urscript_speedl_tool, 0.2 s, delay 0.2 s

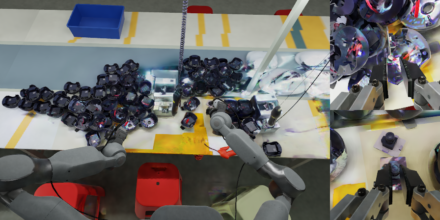R 285 1095 626, 11 77 63, 98 0 -17, 14. L -276 1056 452, -26 74 62, 81 52 -28, 16. Camera 1148, 0 87 49, 100 0 0

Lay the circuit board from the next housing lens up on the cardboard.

speedl(in_tool([-0.035, 0.003, 0.041, 0.01, 0.00, 0.01]), a=5) # right
rq_move(255) # right
speedl(in_tool([0.006, -0.004, 0.085, 0.00, -0.09, -0.09]), a=5) # left
rq_move(213) # left
